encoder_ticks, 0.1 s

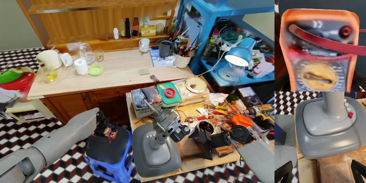R joints 16 -39 4 109 8 -8 77, 370 -220 173, 0 71 -71, 100 1 0, 89. L joints 31 41 -63 -70 -28 13 60, 536 280 -23, 2 -2 -100, -97 22 -2, 82. Torso joints -335. Base. Camera 160 58 863, 63 0 -78, 0 -100 0
2225,1602,2097,3291,2141,1956,2927,89,2401,2514,1334,1248,1724,2193,2729,82,-335,0,0,2048

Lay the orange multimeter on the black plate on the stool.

2225,1602,2097,3291,2141,1956,2927,90,2386,2485,1350,1295,1700,2171,2713,41,-335,0,0,2048
